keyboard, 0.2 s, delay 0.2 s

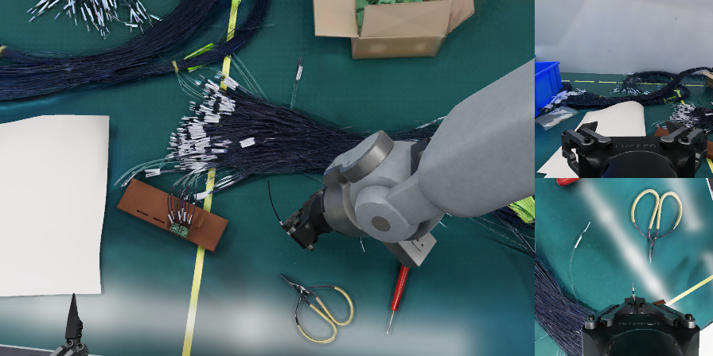R 27 899 211, -36 93 8, -61 -17 -77, 2. L -284 803 104, -5 28 96, 100 1 5, 102. Camera 970, 0 95 30, 100 0 0

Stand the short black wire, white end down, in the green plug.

R> a25 r3 s2 i5 q3 j7 x2
